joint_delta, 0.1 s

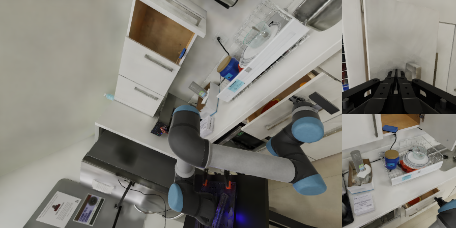R joints -249 -29 100 -171 -28 11, 549 -456 -76, 85 23 -47, -45 -13 -88, 1. Camera -5 -777 551, 49 86 -16, 30 -34 -89

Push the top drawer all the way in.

R525516478466495546499
